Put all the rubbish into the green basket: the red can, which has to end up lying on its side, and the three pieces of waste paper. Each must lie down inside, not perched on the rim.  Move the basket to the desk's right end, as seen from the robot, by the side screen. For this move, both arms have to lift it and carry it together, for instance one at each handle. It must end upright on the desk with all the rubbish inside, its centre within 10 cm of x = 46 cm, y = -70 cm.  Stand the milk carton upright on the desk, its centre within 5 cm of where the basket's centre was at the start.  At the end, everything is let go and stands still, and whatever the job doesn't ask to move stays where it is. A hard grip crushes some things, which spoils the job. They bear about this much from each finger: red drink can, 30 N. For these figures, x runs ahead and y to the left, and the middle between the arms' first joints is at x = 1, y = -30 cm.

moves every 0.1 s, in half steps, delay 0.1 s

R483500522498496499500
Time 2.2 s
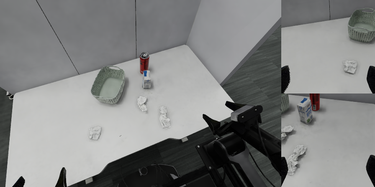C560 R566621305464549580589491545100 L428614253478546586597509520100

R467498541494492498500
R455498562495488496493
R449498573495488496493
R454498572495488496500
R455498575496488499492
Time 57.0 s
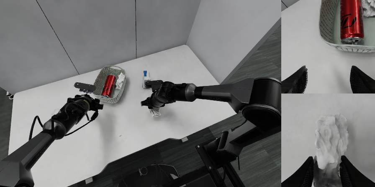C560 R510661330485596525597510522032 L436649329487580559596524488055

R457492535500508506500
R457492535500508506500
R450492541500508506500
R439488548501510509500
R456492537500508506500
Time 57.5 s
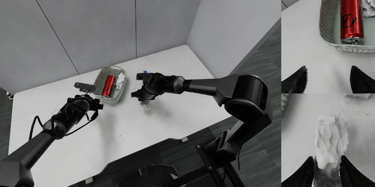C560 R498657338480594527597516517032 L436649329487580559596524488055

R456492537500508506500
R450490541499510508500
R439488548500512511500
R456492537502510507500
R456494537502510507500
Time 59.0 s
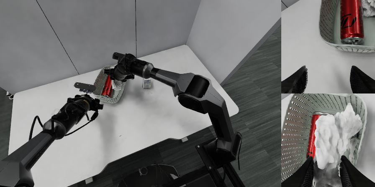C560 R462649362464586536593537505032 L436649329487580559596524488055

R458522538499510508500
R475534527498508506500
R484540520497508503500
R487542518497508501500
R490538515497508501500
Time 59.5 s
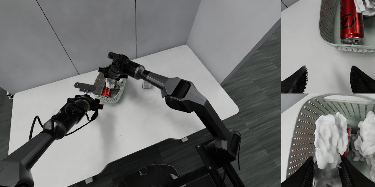C560 R454654368462584537591541500032 L436649329487580559596524488055

R493532512497506501500
R495526513
R495522513499506502500
R496522511
R498522512
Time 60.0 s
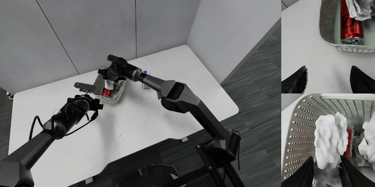C560 R452659369462585537591542497032 L436649329487580559596524488055

R498522512
R500516511500504500514
R503512510500504500512
R503508508500504500506
R503506508
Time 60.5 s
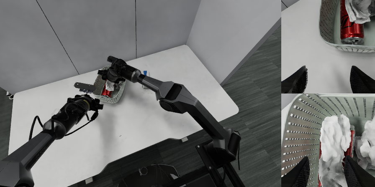C560 R451662370462585537590542496043 L436649329487580559596524488055

R503506508
R503508508
R503506508
R503504508
R502500505
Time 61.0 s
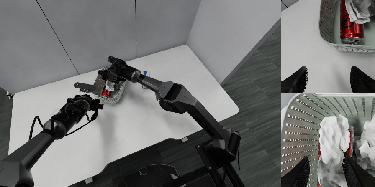C560 R451662370463585537590542495043 L436649329487580559596524488055

hold
hold
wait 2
R508476495 L499498515508500497492
R519452490 L498498527515500495492
R528430487504494495500 L498494544521502489472
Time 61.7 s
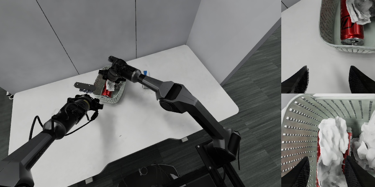C560 R453661370463585538591542494043 L436648330488579561596524489050

R535416487510486491500 L497494552525504486475
R534430489509484488500 L498496546519504488488
R546448502513478482494 L495488558523506483500
R556460515515472476494 L490480573527508478500
R565470527517470472481 L485464586531512475500
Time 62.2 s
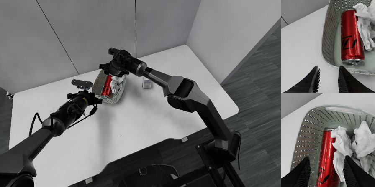C560 R458647370464584540593537506040 L435647339495570572598517489024

R565472531518468470484 L483454590530514473500
R549480523513476477493 L490462567521512478500
R545484521512476479500 L497498552508512478500
R542486520512478479500 L501528543501514481500
R540488517512478479500 L500540539497514480500
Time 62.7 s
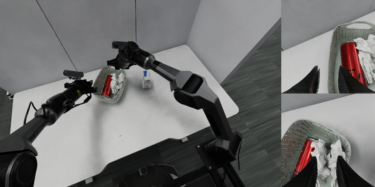C560 R469642376469585543594521526023 L433643353511558581599504484024

R530490511508484486500 L499526525497510486500
R519506507505486487500 L499510515499506491500
R511518504504488489500 L501498509
R507526503504488489500 L499496508
R505528504504490491500 L497496507
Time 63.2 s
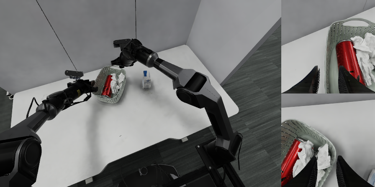C560 R473641378473585544593511536023 L433648356520559578598496479024

R502524505505490493500 L497496507
R502524507503490493500 L498498506
R502526505503490493500
R502524505503490493500
R500518504502494494500
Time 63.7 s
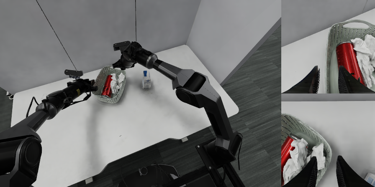C560 R474645379474586545591506542023 L433647357520558579598496478024

R501514503
R500512500
R500506500
R500506500
R500506500
R500506500
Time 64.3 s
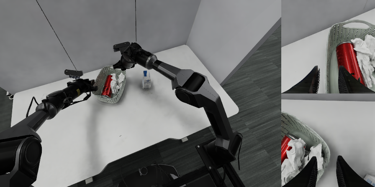C560 R474646380475586545590504543023 L433647357520558579598496478024

R500506500
R500504500
hold
hold
hold
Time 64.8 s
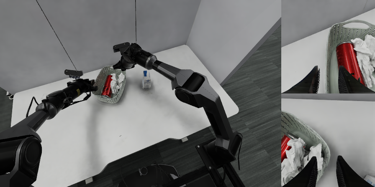C560 R474647380475586545590504544023 L433647357520558579598496478024

hold
R499520504 L500520504
R496534505 L500534511
R496536505 L501532509
R498534506 L501528509
R498528506 L503524510
R497524507 L505522510
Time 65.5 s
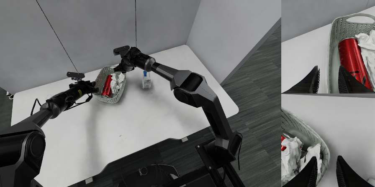C560 R474653381475586544589503545023 L433653358520559579598495479024

R498522506 L505520508
R499520504 L504516506
R497518503 L504514506
R497518503 L506514507
R497518503501502503500 L506514507
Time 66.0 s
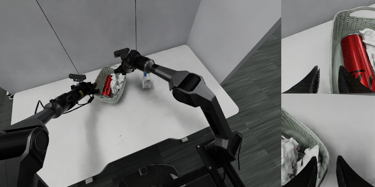C560 R473658381475586545589503545023 L432658359519559579598495479024

R499512504 L504508506
R499506502501502503495 L507502505502500501495
R499502502499502502495 L506498502502500501495
R500500500499502502490 L506498500502500501490
R500498500499502502491 L506498500502502501490
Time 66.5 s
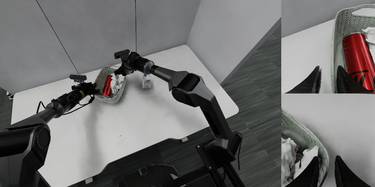C560 R473660382474586545589503545017 L432659360519558579598496480018

R500498500499502502493 L507500498502502501492
R500500500500502500495 L504500500500500500494
R503500499500500500495 L501502498500500500495
R503500499500500500495 L499504497498500499495
R501500498501498498495 L499502497
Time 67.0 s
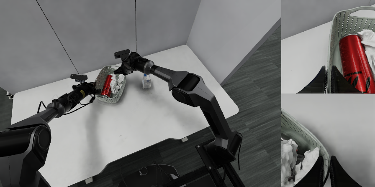C560 R473660382474585545590505543008 L433659361520557580598496479005

R501500498501498498505
L501502498500500500505
hold
hold
hold
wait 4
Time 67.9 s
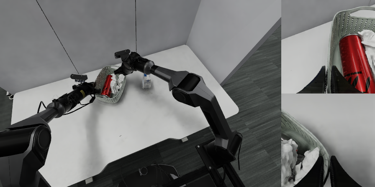C560 R473660382474585545590505543008 L433659361520557580598496479005

R501486503501494498500 L502488494498496499500
R499472504501490498500 L504474491498492499500
R500452500501488498500 L506454483500488500500
R502434501502486501500 L510434480501486503500
R518422486501488503500 L522422470503488503500
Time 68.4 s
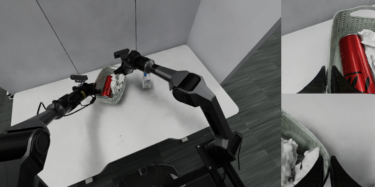C560 R473657381473586543588503548008 L434657358517559579598494483005

R532420472503492503500 L534420460504492501500
R547436456501500503500 L543436454504498501500
R550452446501506503500 L545452453504504501500
R545466449502508505500 L539462459503506503500
R549474450502512505500 L538470461503510503500
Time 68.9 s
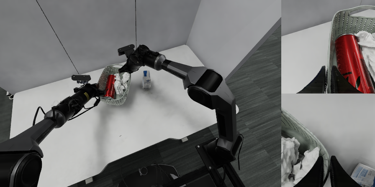C560 R482645372473587542586503550008 L444645348515559579599494485005

R549476448502514505500 L540472462503510503500
R551478449502514505500 L541474464503512503500
R553480450502516505500 L543478465503512503500
R556484448502516505500 L544480468503514503500
R553486450502516505500 L544482468505514504500
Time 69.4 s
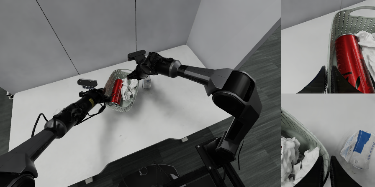C560 R494643360476587544590503543008 L454642339522559578597494477005

R557488451502516505500 L547484471503514503500
R559490452502518505500 L550484474505516504500
R559490452502518505500 L550486476504514501500
R562490455502518505500 L553486477504516501500
R566492456503518503500 L558488481504516501500
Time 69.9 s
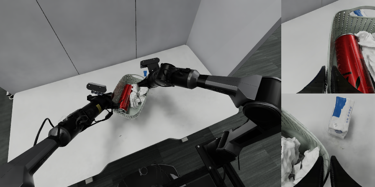C560 R508642349481586547595503532008 L465641332530559575594494466005

R564492460503518503500 L558488483504516501500
R568492466503518503500 L564488490504516501500
R573492470501518503500 L569488494504514501500
R576494475501518503500 L568488500504514501500
R581494488502516501500 L574488513504514501500
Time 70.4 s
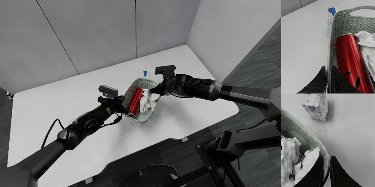C560 R522641340485586549597504522008 L478641328539559571590494456005

R585494500502516501500 L581488524504512501500
R584494508502514501500 L579488528504510501500
R580496521502508501500 L577490533504506501500
R577496533 L574490541
R574496541 L572490546
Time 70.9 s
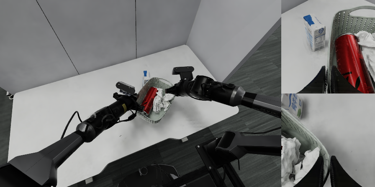C560 R540641340489586551599504514008 L495641332544558568586494449005

R568496551 L566490551503498503500
R564496558502498501500 L563490554503494503500
R560496563502496501500 L559490554503492503500
R553496569502492501500 L554490557503488503500
R546494577504488501500 L548490559504486501500
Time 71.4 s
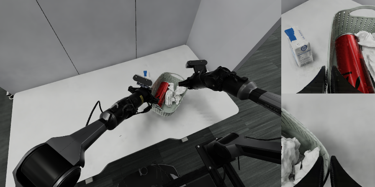C560 R555641349490586550599503515008 L510642341543559568587494450005

R542492582505488504500 L545488562506486502500
R538494585505486504500 L542490563506484502500
R535496588505486504500 L541490562504482501500
R531496587503486503500 L539492562504482501500
R531500587503484503500 L538496559504480501500
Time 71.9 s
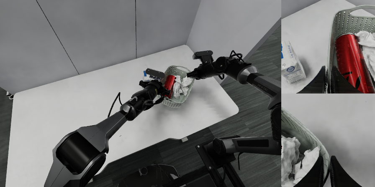C560 R565643364485586549597503525008 L521643351536558573591495458005

R531504587503482503500 L538498557502480501500
R529506582503482503500 L535502554502478501500
R525518580501482503500 L532512551502478501500
R522524577501482503500 L531520548502478501500
R518528571501482503500 L526522544502478501500
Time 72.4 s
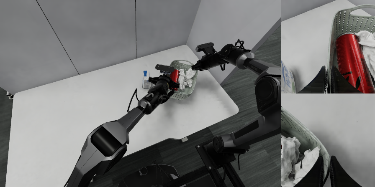C560 R573647380480586547593502537008 L531647362526559577596495471005

R511518551501488503500 L516512532502484501500
R507520533503496503500 L504514523502492501500
R502524522 L499514519
R502524518502504505500 L499516519504500500500
R501524515500504504500 L497514518
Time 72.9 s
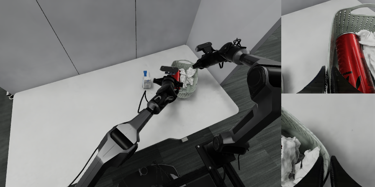C560 R576653387477586545590502543008 L535654366521559578597495477005

R501520513500506504500 L497510518504502500500
R501516513502506505500 L497506518
R501514513502506505500 L498504516
R501512513502506505500 L498502516
R502512511503506503500 L498502516504502500500
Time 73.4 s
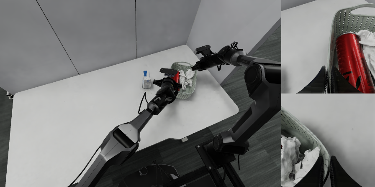C560 R577658388477586545590502543008 L536659367522559578597496476005

R500512511501506503500 L497502514
R499512508500504504514 L496502511503500499514
R499510508500504504514 L496502509503500499513
R497506507500506504509 L495500509503500499508
R499502508500510506500 L497494507
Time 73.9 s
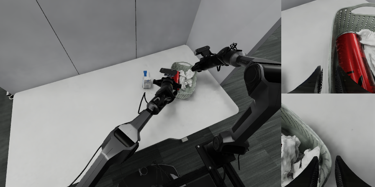C560 R577660388477586545590501545020 L536660368522559578597496475016

R499500508500510506500 L495494507
R498500510500510506500 L495494507
R499500508500510504500 L496494505
R499498508500508504500 L496494505
R500496506 L496494505
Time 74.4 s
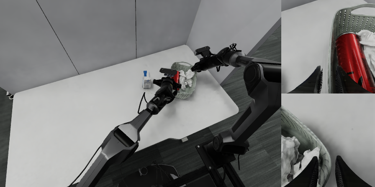C560 R577660389477586546591502542021 L536660369523558578597496475017

R499498504 L497494503
R499496504 L499494502
R499496504 L500496500
R499496502 L502496501
hold
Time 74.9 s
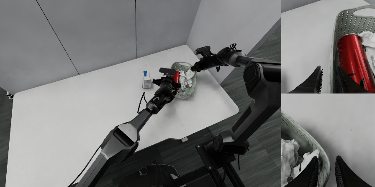C560 R577660389477586546591503540021 L535660369522558578597496475017

L503496499
hold
hold
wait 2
R500476500 L500476500503500499500
R500452500 L499454502507500498500
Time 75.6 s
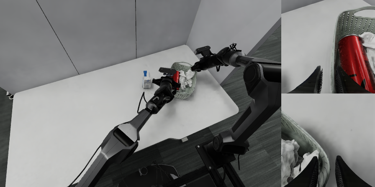C560 R577660390477585546592503540021 L535660370522558579597496475017

R497420490501502498500 L486432503509504499500
R494400481503504497500 L477420504511510498500
R488412457502508494500 L459430495504504500507
R482432440502508494500 L443444487498496499507
R479454430500508496500 L438460483493490502500
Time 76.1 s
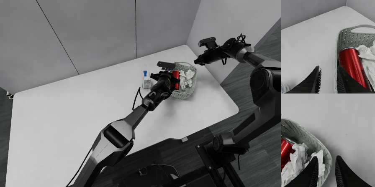C560 R576644387480584550593501537021 L531647369525554580596497473022

R481470420497508497500 L442480472490484503540
R480476416497508497500 L447492459486480503540
R482478416498508495500 L447502452483478504538
R482480416498508495500 L448508446483478506522
R485480415500508496500 L448506444483478506510
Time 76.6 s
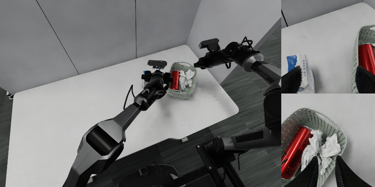C560 R571635373484584552595498532021 L518643363514561578599496485073

R487482420500506496500 L451506447485478507500
R492490441 L465506461490484505500
R495494451499504497500 L477514483492488503500
R496498454 L484522498493490502500
R498498454 L486526503492490503500
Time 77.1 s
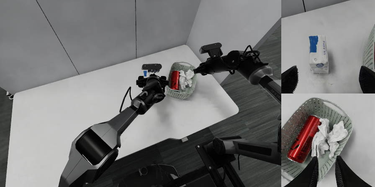C560 R568630361487583554596496528021 L511643356504567574600498497079

R500500461499502497500 L486528508493490502500
R500502466 L489526507495490502500
R501502470 L489522507496492500500
R502502473497502497500 L490518505496492500500
R501504475 L492516505496492500500
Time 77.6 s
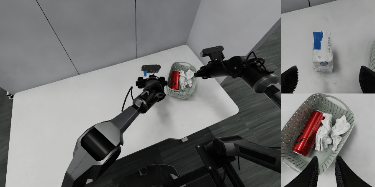C560 R567628355488583555596496527021 L509647357499569572600500501079

R501504475 L492516505496492500500
R503506475499502497500 L492518503496494500500
R503506482 L493514502497496501500
R505508487 L494512500
R505508491 L496508500
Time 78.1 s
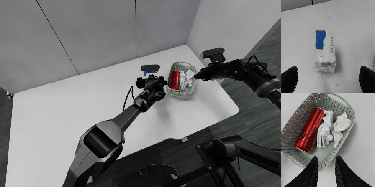C560 R566627352489582556596495526021 L509649358497570571600500504079

R505508493 L496508499
R505508493 L496508499
R505508493 L496508499
R504506495 L496508499
R501502496 L496506499
L498504499
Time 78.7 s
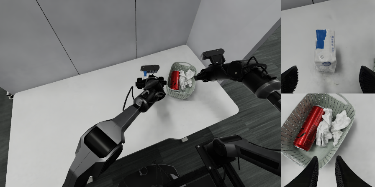C560 R567628351490583555596495526021 L508649358497570571600500505079

L498502499
hold
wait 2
L498516516
L496530533
L495544547500498500500
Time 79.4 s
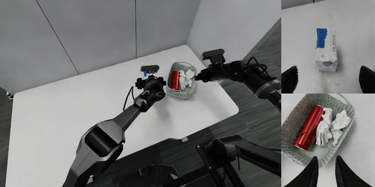C560 R567628351490583555596495526021 L508651359496571571600500506079

L496548556
L498544551
L498540544
L500530534499500497496
L502522529
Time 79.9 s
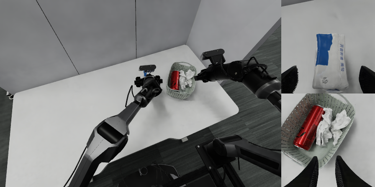C560 R567628351490583555596495526021 L506662370494571570600501508078

L504510517501500498489
L506500507501502498489
L506494502501502498489
L506492502501502498489
L506492502501502498489
